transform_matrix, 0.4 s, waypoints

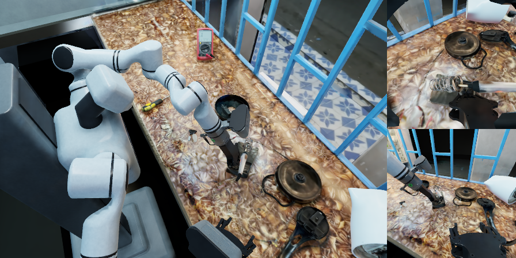R 238 -418 138, 74 30 -60, 39 -92 2, 62. L 390 -213 30, 39 -32 -86, -63 -78 0, 6. Camera 72 -502 754, 27 54 -80, 90 -44 0
right matrix: 0.542 0.394 0.743 0.238 0.251 -0.919 0.304 -0.418 0.802 0.021 -0.596 0.138; gripper: 0.062
left matrix: 0.671 -0.631 0.389 0.390 -0.545 -0.776 -0.318 -0.213 0.503 0.001 -0.864 0.030; gripper: 0.006

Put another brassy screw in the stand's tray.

left matrix: 0.669 -0.633 0.389 0.386 -0.546 -0.774 -0.320 -0.209 0.504 0.002 -0.864 0.039; gripper: 0.021
